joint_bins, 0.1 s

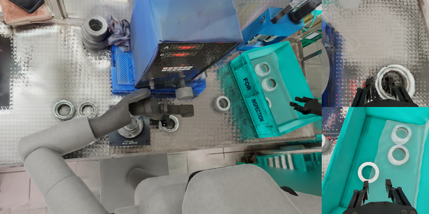R joints 60 110 -77 -75 58 11 65, 318 -597 164, 55 33 -77, 51 -86 0, 33. L joints -52 33 73 -112 -30 54 -38, 297 -71 21, -4 -60 -80, -100 6 1, 34. Camera 172 203 866, 19 -27 -94, -9 -96 25

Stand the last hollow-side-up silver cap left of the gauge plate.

127 128 128 127 129 128 127 119 128 128 128 128 128 127 129 0
